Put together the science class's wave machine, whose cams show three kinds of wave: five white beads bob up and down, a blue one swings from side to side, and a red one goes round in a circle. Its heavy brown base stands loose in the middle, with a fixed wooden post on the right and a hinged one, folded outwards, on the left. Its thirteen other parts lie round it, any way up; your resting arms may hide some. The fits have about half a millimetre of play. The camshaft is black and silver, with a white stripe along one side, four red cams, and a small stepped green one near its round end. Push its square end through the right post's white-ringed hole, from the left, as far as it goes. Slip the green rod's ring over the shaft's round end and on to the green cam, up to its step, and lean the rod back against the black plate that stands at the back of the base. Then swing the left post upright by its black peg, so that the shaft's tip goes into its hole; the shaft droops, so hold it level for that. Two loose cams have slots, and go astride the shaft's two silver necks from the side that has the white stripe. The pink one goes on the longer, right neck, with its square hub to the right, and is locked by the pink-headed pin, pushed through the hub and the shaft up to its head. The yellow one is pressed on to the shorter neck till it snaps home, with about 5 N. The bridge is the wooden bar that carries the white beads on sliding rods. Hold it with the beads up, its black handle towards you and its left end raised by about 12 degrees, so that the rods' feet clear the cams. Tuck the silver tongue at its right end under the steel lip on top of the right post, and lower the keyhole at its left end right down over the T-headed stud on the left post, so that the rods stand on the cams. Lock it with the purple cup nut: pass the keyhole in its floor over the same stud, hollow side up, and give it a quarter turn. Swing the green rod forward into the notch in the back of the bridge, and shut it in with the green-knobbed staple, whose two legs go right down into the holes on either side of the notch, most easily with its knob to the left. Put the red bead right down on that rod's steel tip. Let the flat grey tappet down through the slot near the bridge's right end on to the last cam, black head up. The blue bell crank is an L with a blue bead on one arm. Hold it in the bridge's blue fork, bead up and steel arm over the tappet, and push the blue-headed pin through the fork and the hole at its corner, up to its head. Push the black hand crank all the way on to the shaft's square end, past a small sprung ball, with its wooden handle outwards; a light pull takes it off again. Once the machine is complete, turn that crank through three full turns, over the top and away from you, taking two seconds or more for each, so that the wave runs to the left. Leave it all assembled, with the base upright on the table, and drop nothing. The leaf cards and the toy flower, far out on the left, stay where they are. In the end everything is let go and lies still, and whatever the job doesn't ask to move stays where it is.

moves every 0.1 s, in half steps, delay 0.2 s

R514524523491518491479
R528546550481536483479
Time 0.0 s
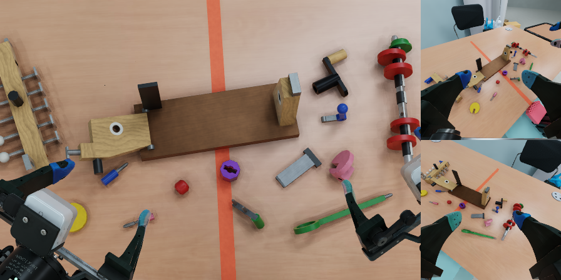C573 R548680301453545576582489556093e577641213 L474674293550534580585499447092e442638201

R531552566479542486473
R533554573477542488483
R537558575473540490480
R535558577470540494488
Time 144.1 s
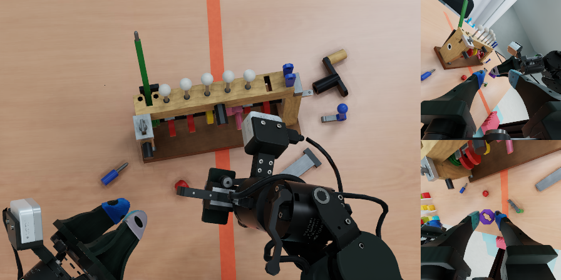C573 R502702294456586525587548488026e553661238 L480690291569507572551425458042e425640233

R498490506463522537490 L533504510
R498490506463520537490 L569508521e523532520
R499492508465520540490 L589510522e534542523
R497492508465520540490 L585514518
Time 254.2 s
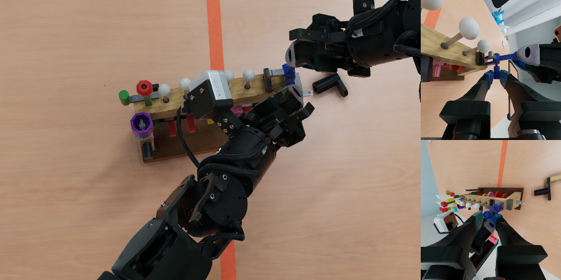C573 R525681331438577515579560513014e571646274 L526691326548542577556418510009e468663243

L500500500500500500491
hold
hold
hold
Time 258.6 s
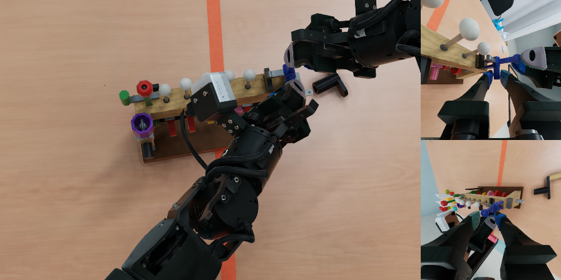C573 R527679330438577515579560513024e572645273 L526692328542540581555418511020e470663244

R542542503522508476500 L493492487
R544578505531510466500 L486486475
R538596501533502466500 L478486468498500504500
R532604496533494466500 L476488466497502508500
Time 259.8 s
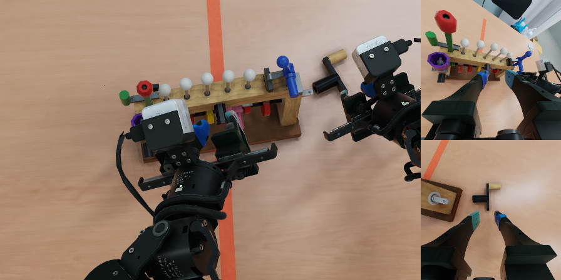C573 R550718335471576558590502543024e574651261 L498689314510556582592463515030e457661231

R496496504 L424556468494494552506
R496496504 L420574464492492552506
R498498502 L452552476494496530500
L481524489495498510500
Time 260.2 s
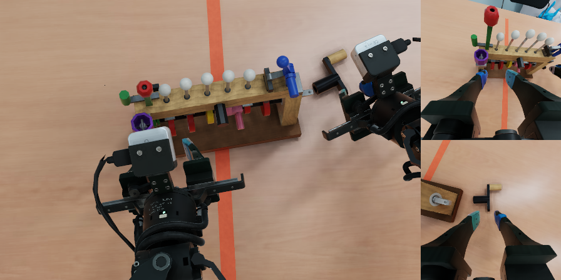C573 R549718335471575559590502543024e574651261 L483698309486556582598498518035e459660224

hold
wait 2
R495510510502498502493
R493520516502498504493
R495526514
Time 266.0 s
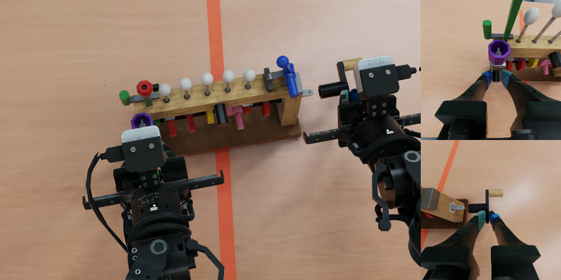C573 R547712332483564575598503519005e574654251 L479706314482557580598501521014e466661225

L504500500500500500485
L504500500500500500485
L506500500500502498489
L506500500500502498489
L504500502500502500489
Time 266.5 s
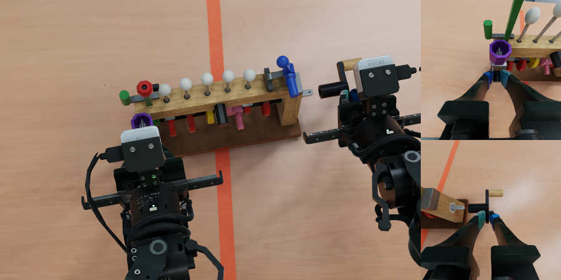C573 R547712332483564575598503519005e573654250 L479706314482557580598502521012e466661225

L504500500
L504500500
L504500500
hold
L504500500
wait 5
R494502498502500498495
R488502497504500498495
R484504495504500498495
R488504497
R492504497
hold
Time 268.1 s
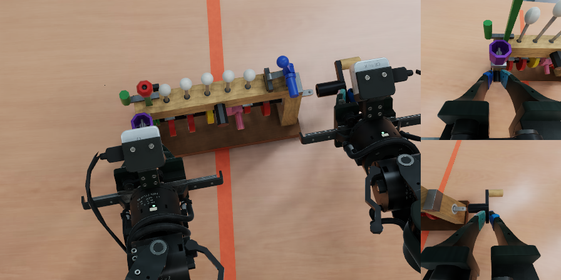C573 R545712332484561577598503518005e573655250 L479706314482557580598502521012e466661225

hold
hold
hold
hold
hold
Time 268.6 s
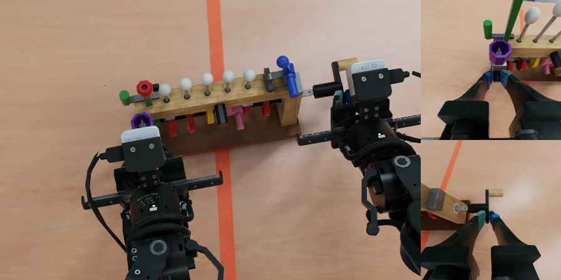C573 R545712332484561577598503518006e572655250 L479706314482557580598502521012e466661225

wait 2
R498500498502500502495
R496502498
R494502498
R494502498
R494500498
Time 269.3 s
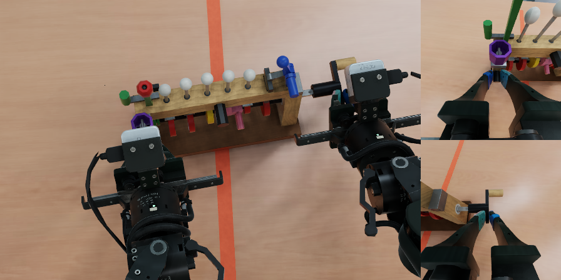C573 R544712332484560578598503518006e572655250 L479706314482557580598502521012e466661225

R494500498
R492502497
R488500495
R486500495
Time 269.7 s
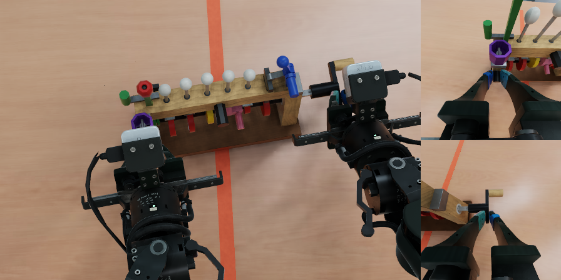C573 R543712332484561578598503518006e572655250 L479706314482557580598502521012e466661225

R482500495
R480500495
R476502494
R472502494
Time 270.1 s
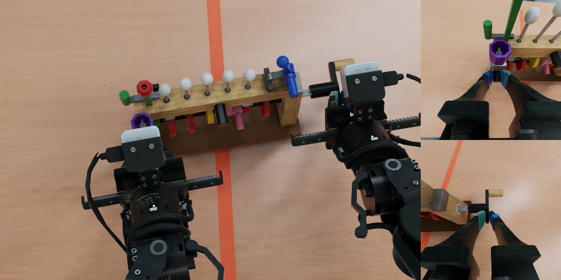C573 R543712332487561578599501516006e571655250 L479706314482557580598502521012e466661225

R470502494500496504495
R468502494500494504495
R466502494500494506495
R465502491497494508495
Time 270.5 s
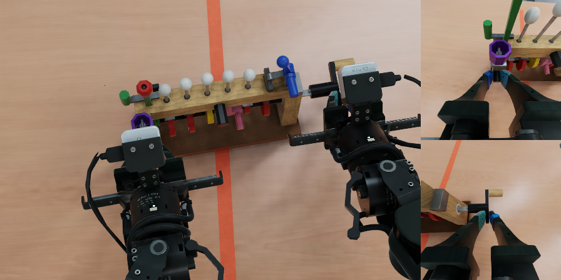C573 R543712332489560579599499515005e571656250 L479706314482557580598502521012e466661225

R465502491497492508495
R466500494498492506495
R466500494498492506495
R467502492497492508495
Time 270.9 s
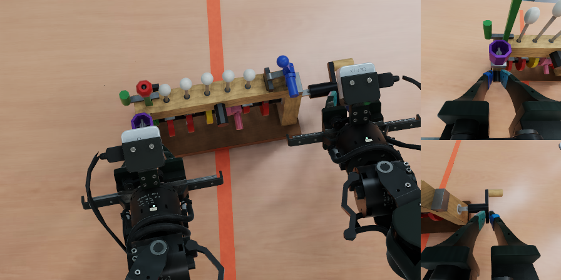C573 R543712332490560579599498514005e570656250 L479706314482557580598502521012e466661225

R467502492497492508495
R488502495
hold
hold
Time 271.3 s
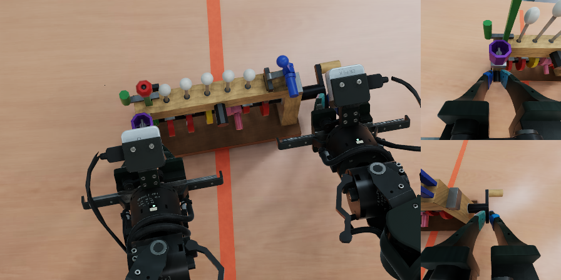C573 R539712331485560578598501517005e569656250 L479706314482557580598502521012e466661225

hold
R498500500500498500514
R496500500500498500512
R498500500500500500508
R506498502
R506498502
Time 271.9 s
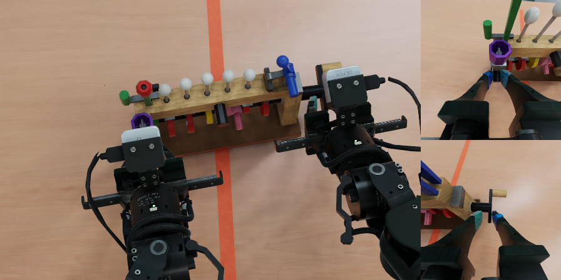C573 R537712330483561578598502519016e570656249 L479706314482556580598502521012e466661225

R504498502
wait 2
R507488488
R514478477500502500500
R514472473495508510500
R512468479491516519500
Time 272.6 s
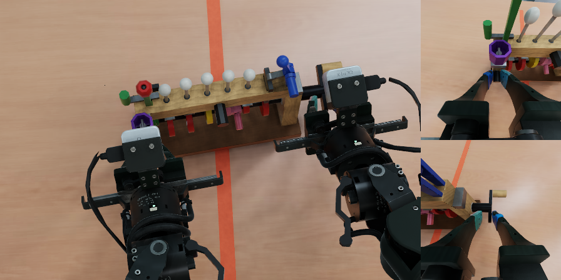C573 R538710328483560578598503519016e571656248 L479706314482556580598502521011e466661225

R508466499488524533505
R509470511483530541505
R513478519481532543505
R507484521481532545500
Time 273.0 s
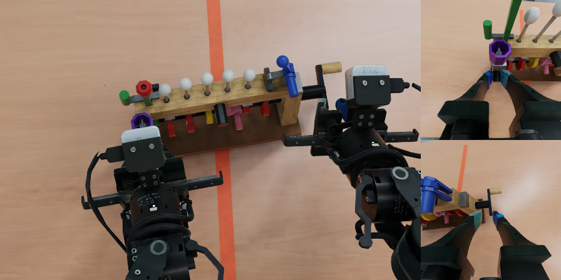C573 R539704327482565574597525501020e572655245 L479706314482556580598502521011e466661225

R508490523483532543500
R510492525483534543500
R513500521479534543500
R510502523481534545500
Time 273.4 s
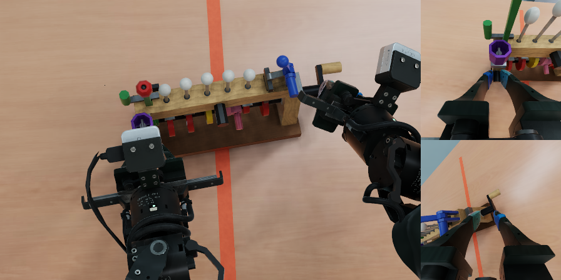C573 R539701330477568569581553475022e568657246 L479706314482556580598502521011e466661225

R510506523481534545505
R511510521479534545505
R511514521479532543500e450510524
R510518523481534543500e446510528
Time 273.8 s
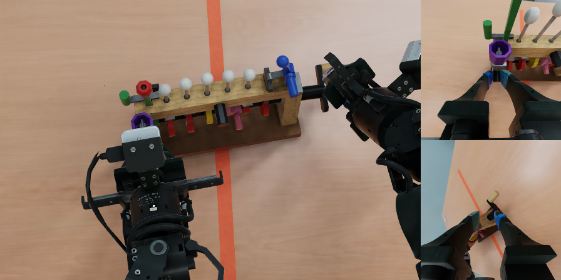C573 R540701335470570565552569450027e562659250 L479706314482556580598502521011e466661225

R508528523481536547500
R511534521479534547500
R507524511486520527500
R504508504495506508500e485500511
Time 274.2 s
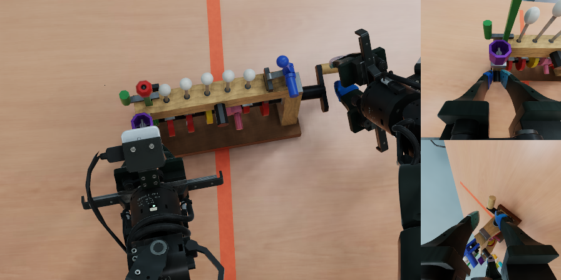C573 R541706339463568563516572432027e555660255 L479706314482556580598502521011e466661225

Re488500505
R500498504
hold
hold
